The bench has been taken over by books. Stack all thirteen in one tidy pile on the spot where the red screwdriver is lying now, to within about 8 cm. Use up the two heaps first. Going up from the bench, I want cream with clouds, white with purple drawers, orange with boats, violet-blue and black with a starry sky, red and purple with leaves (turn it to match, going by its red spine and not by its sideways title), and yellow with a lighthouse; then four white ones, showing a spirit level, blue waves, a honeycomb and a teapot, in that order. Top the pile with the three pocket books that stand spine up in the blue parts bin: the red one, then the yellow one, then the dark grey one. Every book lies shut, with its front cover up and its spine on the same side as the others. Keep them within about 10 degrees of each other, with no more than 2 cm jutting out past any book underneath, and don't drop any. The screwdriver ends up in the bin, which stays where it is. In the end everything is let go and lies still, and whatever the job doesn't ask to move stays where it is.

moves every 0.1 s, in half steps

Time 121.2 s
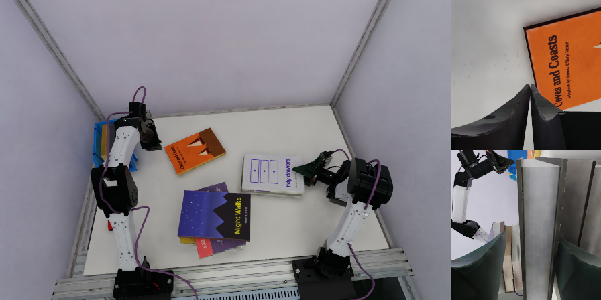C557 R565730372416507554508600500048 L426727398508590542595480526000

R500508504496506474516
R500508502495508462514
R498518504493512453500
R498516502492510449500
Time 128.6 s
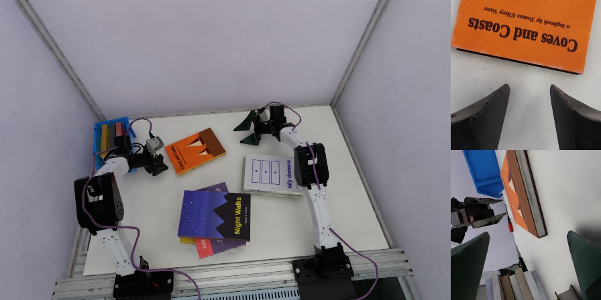C557 R509734421410535525534594489085 L431736383567555550560499420043

R507542515498506498500 L525508482525542484500
R509554511494508496500 L523530484513530485500
R509536513498508498500 L521534487507518488500
R507518515500506498500 L521530491505512488500
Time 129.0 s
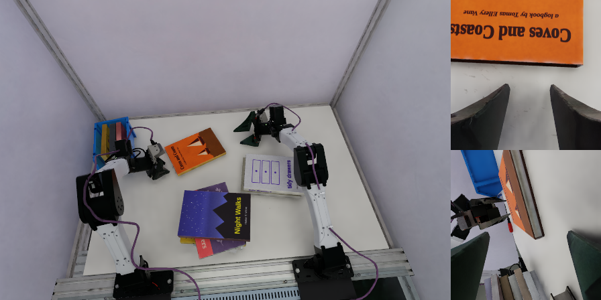C557 R509735421410535525533594488085 L432742382574551544550502413043

R507518515500506498500 L518514495505508488500
R507520513500506498500 L520504501505508488500
R507520513500506498500 L522498504505506490500
R507520513500506498500 L526496502501506490500
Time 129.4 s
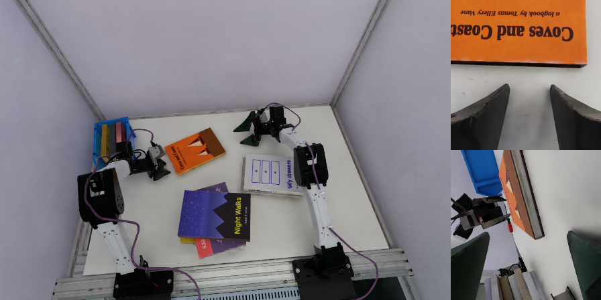C557 R509735421410535525533594488085 L432743383575549545549505413043

R507520513500506498500 L530494504499504492500
R507520513500506498500 L536492505497504492500
R507518513500506498500 L549490510497504492500
R507518513500506498500 L555490516497502492500
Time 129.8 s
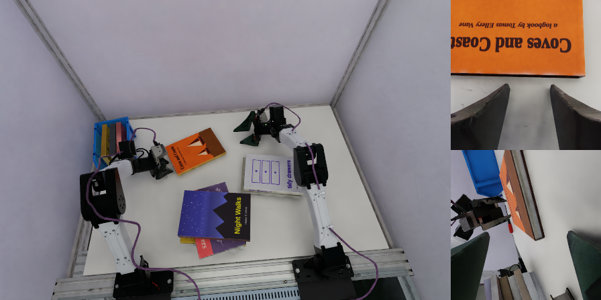C557 R509735422410534525533594489085 L436743384576548544548505413043

R507518511498506498500 L557490520496498494500
R507518509498506496500 L556494524496496494500
R506518504498504496500 L558494526498496494500
R504516502 L560494528498498494500
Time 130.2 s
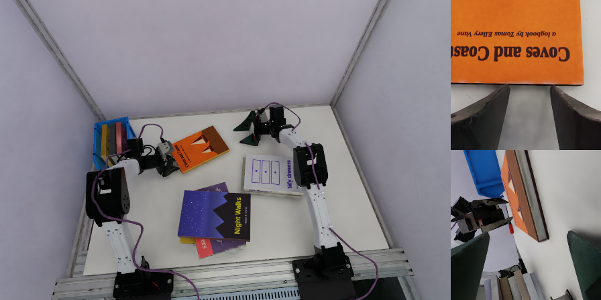C557 R509735422409534526532594489085 L442743387575548545550504413043

R504516502 L560492528500498494500
R504516500 L560490528500498494500
R504516500 L546488525500498494500
R502516500 L544486525502498494500
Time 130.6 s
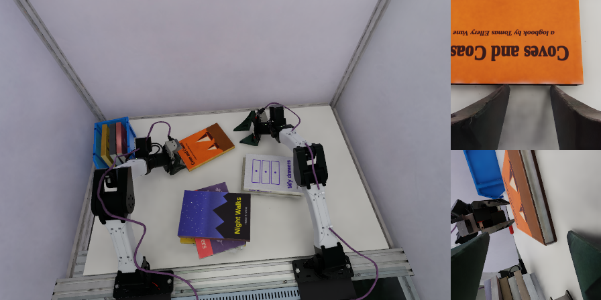C557 R509735422409534526532594489085 L449744389575548546552502414043

R502516500 L540486525
R502514500 L540486527
R504514500 L536484525
R502514500 L529484520
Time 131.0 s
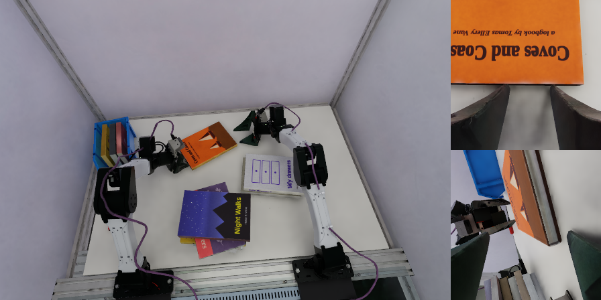C557 R509735422409534526532594489085 L452744391574548547553502415043

R502514498 L523486516
R502514498 L515486511504496496500
R504514500 L509484509504492498500
R502514500 L508486507504490498500
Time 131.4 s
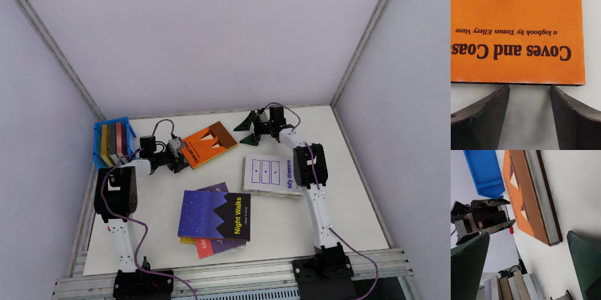C557 R509735422409534526532594489085 L452744392573547549555502416043

R502514500 L502486500504488498500
R502514498 L498486496504484500500
R504514500 L496486496504484502500
R502514500 L496486496502488502500
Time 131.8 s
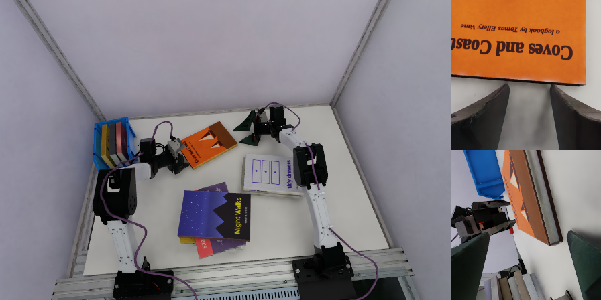C557 R509735422409534526532594489085 L451744391571545554560504420043

R502514500 L500486498500492500500
R502514498 L502486498
R504514500 L502486498
R504514500 L502486498
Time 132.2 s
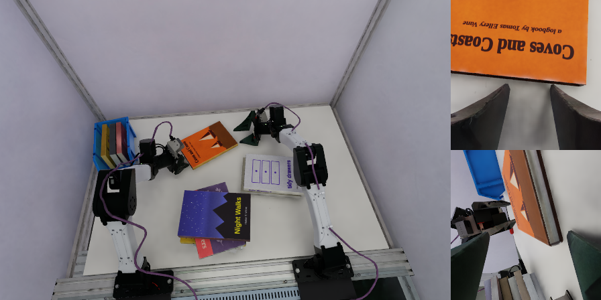C557 R509735422409534526532594489085 L451744391569546556561503421043

R502514500 L502488498
R502514498 L504488498
R502514498 L506488500
R502514500 L506488500
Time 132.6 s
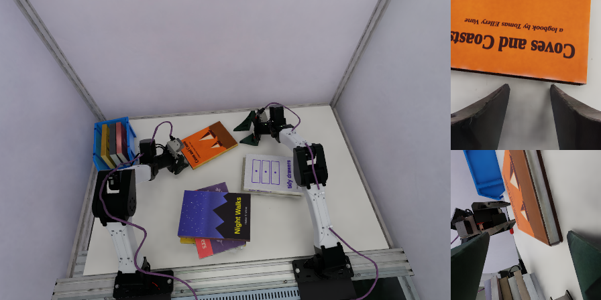C557 R509735422409534526532594489085 L451743391568547557563504422043

R502514500 L506490500
R502514498 L504490500
R502514500 L504492502
R502514500 L504494502
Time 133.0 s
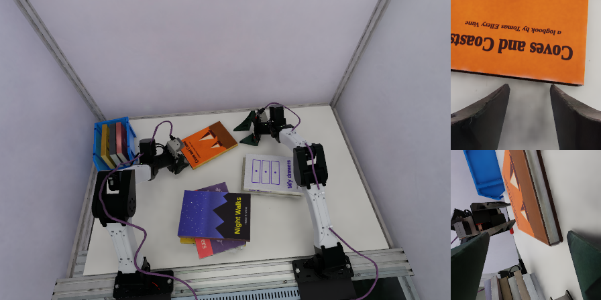C557 R509735422409534526532594489085 L451743391568546557562503422043

R502514500 L504496502
R504514500 L502496502
R504514500 L502496502
R504514500 L502496502
R502514498 L502496502
R502514498 L502496502
R502514498 L502496502
R502514498 L500498502
R502514500 L500498502
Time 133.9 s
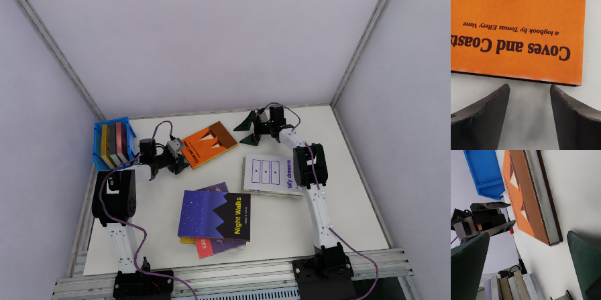C557 R509735422409534526532594489085 L451742390569546556562503422043

R502514498 L500498504
R498498504 L500498504
R491482509 L500498504
R483480519
R476478524
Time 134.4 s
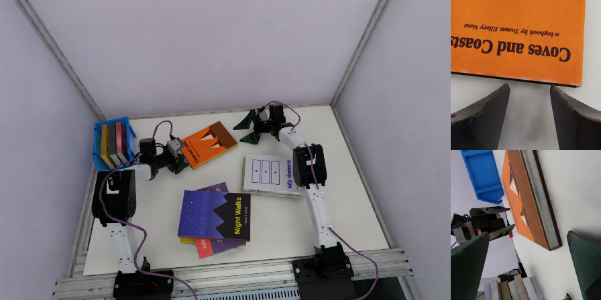C557 R509735425411536528534593488085 L451742391569546556562503422043

R477492514
R478500500
R481508487496494504500
R483510485496494504500
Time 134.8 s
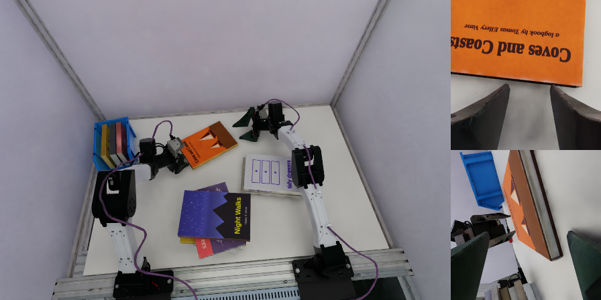C557 R509735428412536530534593489084 L451742391569546556562503422043

R483516485496494504500
R483522485496494504500
R483526485494494504500
R483520483494494502500
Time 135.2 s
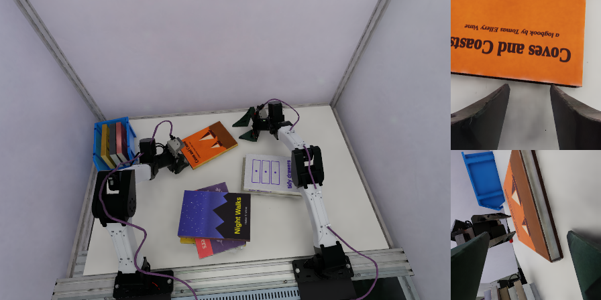C557 R508735429411535530533594490084 L451742391569546556562503422043

R483514483494494502500
R485514481492494501500
R485514481492494501500
R485514481492494501500
R483514481492494501500
R485514481492494501500
R485514481492494499500
R483514481492494499500
R485514481492494501500
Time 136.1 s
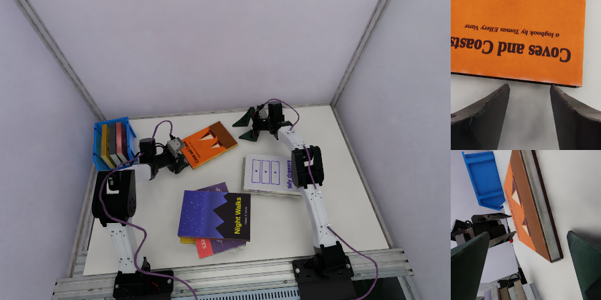C557 R508735429411535530533594490084 L451742391569546556562503422043

R485514481492494501500
R485514483494494502500
R485514483494494502500
R485514483494494502500
R485514483494494502500
R485514483494496500500 L500504498500496500500
R485514483494494502500 L502506494498492500500
R485514483494494502500 L516510503498492500500
R485514483494494502500 L529516510498492502500
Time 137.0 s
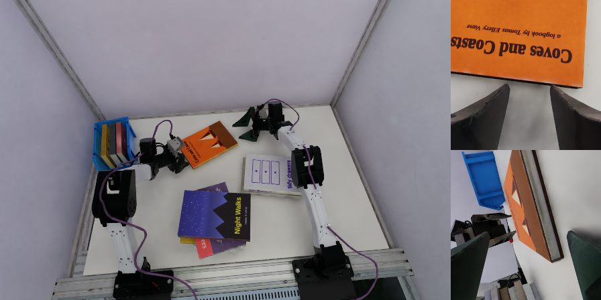C557 R508735429411535530533594490084 L452742391568545557563503422043

R485514483494496500500 L543516517500494502500
R485514483494494502500 L548518524
R483516481492494499500 L534516525500496500500
R484520479492494499500 L520510522
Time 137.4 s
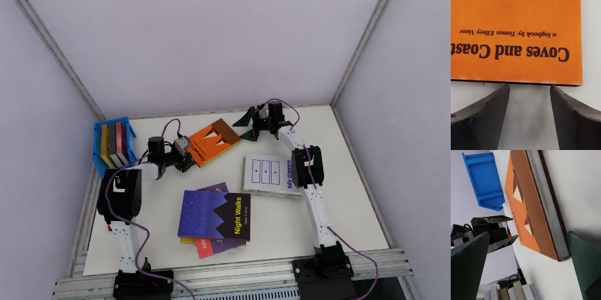C557 R509735429411535530533594490084 L458743393568546557563503422043

R476528472488492501500 L520496522506498496500
R472536466486492499500 L532484524512504495500
R467544461482490499500 L544472527519508493500
R463552455480488499500 L558462532523512492500
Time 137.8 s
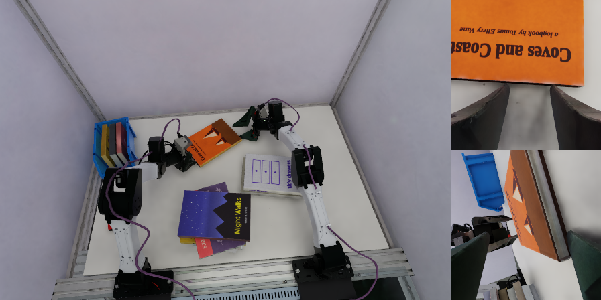C557 R509735429411535531533594491084 L458743394568546557564502423043

R457558451478488498500 L562448533527514490500
R454564445474486498500 L568434535531516488500
R454564445474486498500 L560422526525512488500
R454562443474486498500 L553412522519510485500
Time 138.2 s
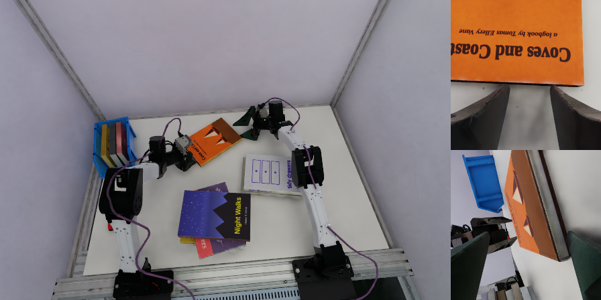C557 R509735430412534532534594492084 L459743394568546557563502423043

R454564441472486498500 L555402520505502480500
R454562441472486498500 L555392518494496473500
R454562441472486498500 L559382518486492471500
R454562441472486498500 L561372520484488469500
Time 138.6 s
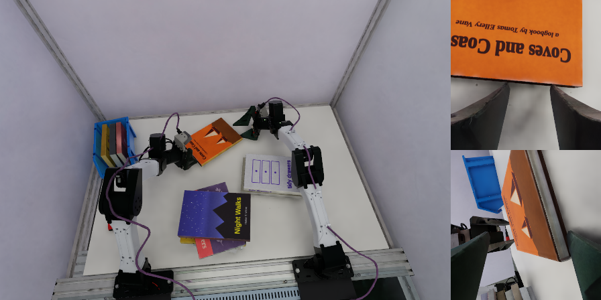C557 R509735431412534532534594492084 L460740393568550554568486428043

R454562439472486498500 L561372520484486469500
R452562438472486500500 L563376521482486467500
R452562438472486500500 L565386519483492465500
R452560436470484500500 L565396519483496463500
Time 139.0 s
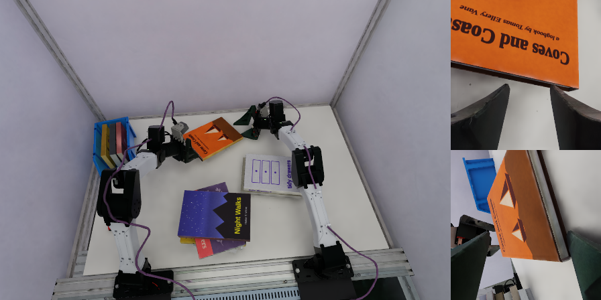C557 R510735432412534534534594494084 L462731394568551553572467439043

R453560434470484500500 L561414514485508461500
R451562434468484500500 L558434508487518459500
R451562432468484500500 L550460504487526459500
R451560432468484500500 L538496497479530462500
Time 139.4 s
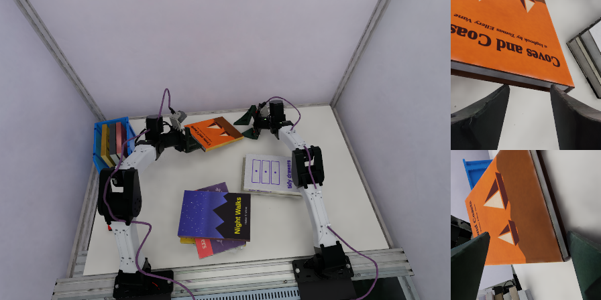C557 R510735432412534534534594494084 L467719398578541548563453438043

R451560432468484500500 L529520490474534466500
R451560432468484500500 L529526488474538470500
R452558436470484500500 L531522484476538470500
R454554437470484500500 L531518482478538472500
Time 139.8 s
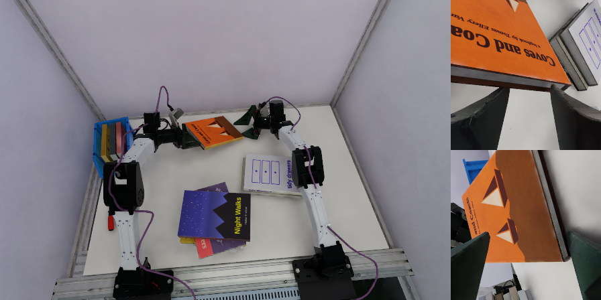C557 R510735432412534534534594494084 L467720399589532533546438436043

R456552439472486500500 L533518484482538473500
R458548441472486500500 L531518490484536473500
R464540447476486502500 L519514491491526479500
R467530452478488502500 L507510488497516488500
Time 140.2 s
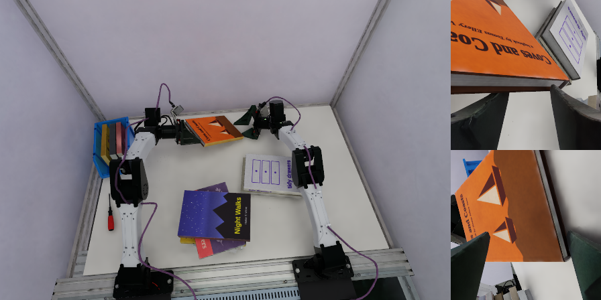C557 R510735432412534534534594494084 L468719401595522520530431434043

R471524456480488503500 L499508480497510492506
R473520458482490503500 L496498478497508492506
R475518460482490503500 L494492477495508490517
R475518460482490503500 L492488477495508490513
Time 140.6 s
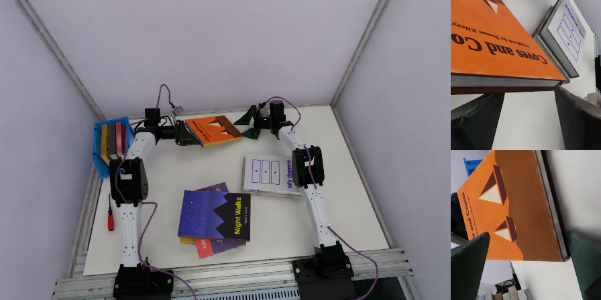C557 R510735432412533534534594495084 L468719401596521519528431434057

R473516460480490503500 L493490479495508492509
R473518458480490503500 L495490480497506492500
R473516460480490503500 L499490484497506492500
R473516460480490503500 L499488486499506492500
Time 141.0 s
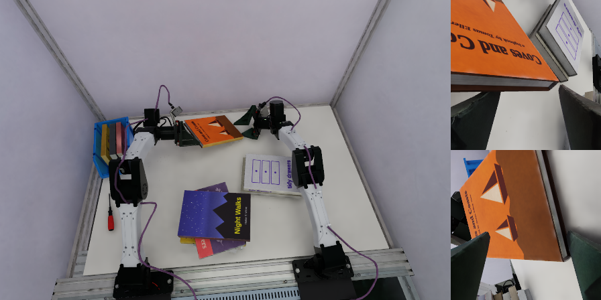C557 R510735432412533534534594495084 L467719400596521519528430435062

R473516458480490503500 L499490486499506492500
R473516458480490503500 L499490486499506492500
R473516460480490503500 L499490486498506494500
R473518458480490503500 L501494488498504496500
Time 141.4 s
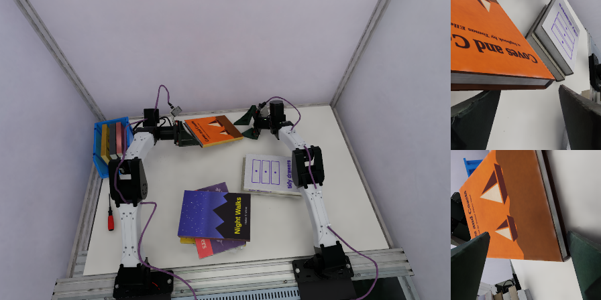C557 R510735432412533534534594495084 L467718399597519517525429434062

R473516458480490503500 L501496490
R473516460480490503500 L500498494
R473518458480490503500 L500500496
R473516458480490503500
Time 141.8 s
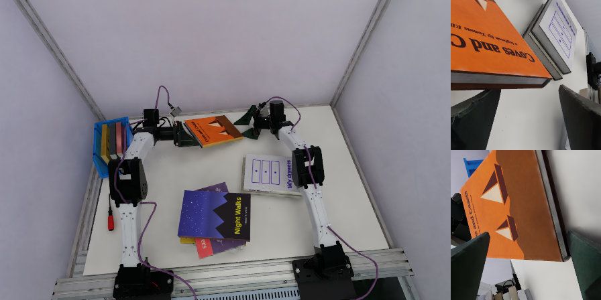C557 R510735432412533534534594495084 L467718398597518516524428434062

R473518458480490503500
R500500500500500500500
hold
hold
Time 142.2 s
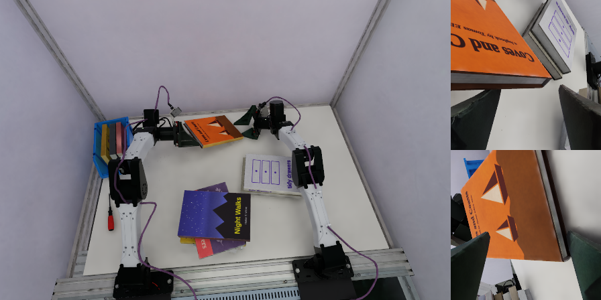C557 R510735432412533534534594494084 L467718398597518516524428435062

hold
L508478505494492502512
L518458505486484505512
L521456514477474506515
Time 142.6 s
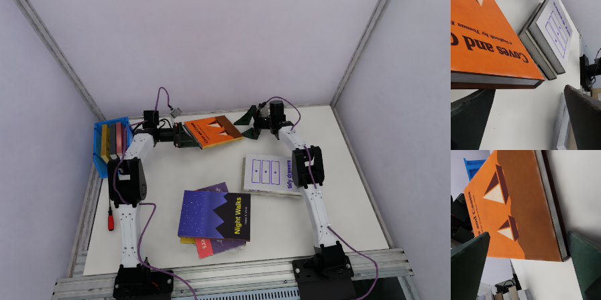C557 R510735432412533534534594494084 L467717397597519517525423441074

R496500498 L524456526477468510507
L525470538475464510500
R496500498 L525486546471460510500
L520500550469456508500
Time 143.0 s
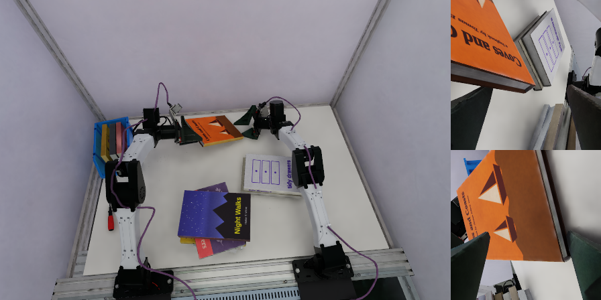C557 R510735432412533534534594494084 L470712398594524526533416457080

L522508552467452508500
L524508552469450506500
L524502554472450504500
L520498556474450502488
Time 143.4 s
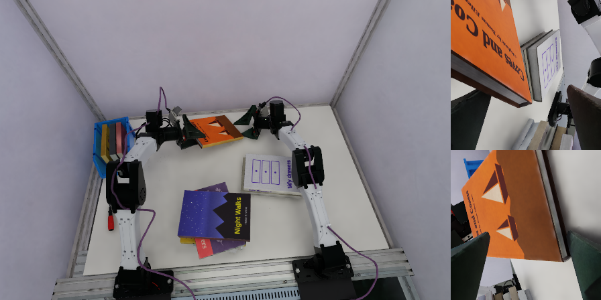C557 R510735432412533534534594494084 L472715401587533536541410483079

L514494557476448500488
L508494555478446498481
L504492550478446496489
L500488548480444495483
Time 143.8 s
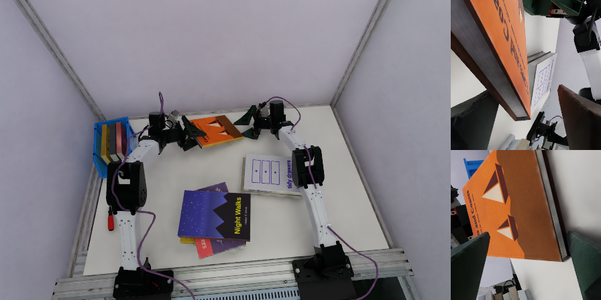C557 R510735432412533534534594494084 L472718404579540547542409508058

L499484546480444493489
L497482540492456495476
L497480536502468496483
L494484532510480499460
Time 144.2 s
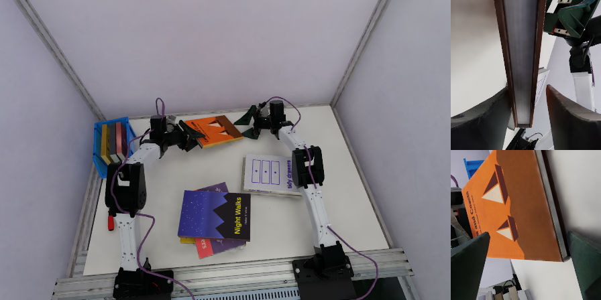C557 R510735432412533534534594494084 L471720405572545554538411525029

L490490529514484499466
R504488500 L490486529516486501476
R510476505 L492482529516488501482
R530456502 L488472527516488495482
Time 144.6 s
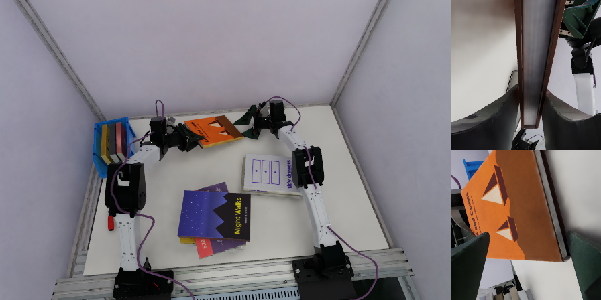C557 R510735432413535534534594493084 L471722404571544554537410525020

R550434498 L482468523519486491482
R564420497 L476462520521486487490
R562416497 L476458522521488487490
R564406497506498504500 L478450522521490487490
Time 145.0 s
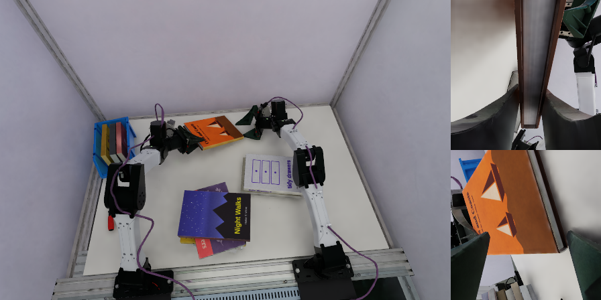C557 R513735431413538532536593490084 L471723403572541556534409524020

R562394501510500505500 L478446522521490485490
R558386500512498507500 L476442522521490485490
R554380502516498507500 L478440522523492488490
R548374503518498507500 L478436524523492490490
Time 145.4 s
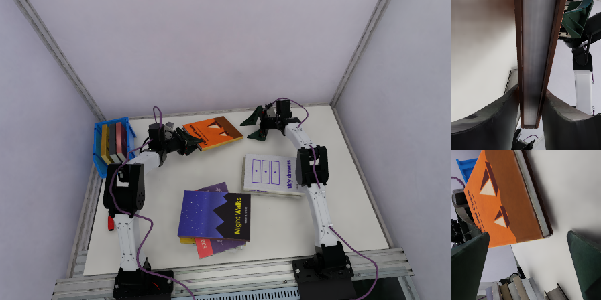C557 R519736430414541531538591484084 L470724402573538557530408524020

R542368507521498510500 L480434525525492490490
R538364507523498510500 L480434525525492490490
R535360511525498510500 L482432525527492490490
R531360510527498510500 L482432527527492492490
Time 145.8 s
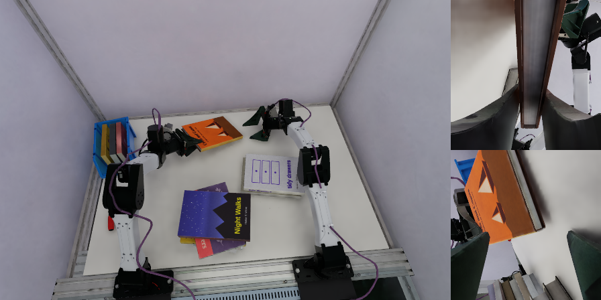C557 R521736429415543530539590482084 L469724402573537557527407525020

R525360512527496512500 L484430527527494494490
R523360514529496512500 L486430529526494496490
R521360514529496512500 L486430529528494496490
R521360516531496512500 L486430529528494496490
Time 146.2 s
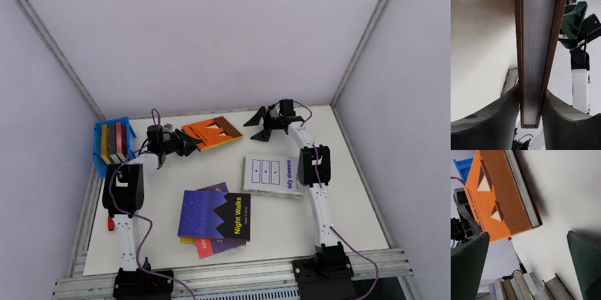C557 R522736428415543529539590481084 L468724402573536558526407526020

R521360518531496512500 L486432527528494496490
R523358516531496512500 L490434525528496496490
R517368511527496510500 L494440522528498498490
R508400503522496508500 L501456516524500498490
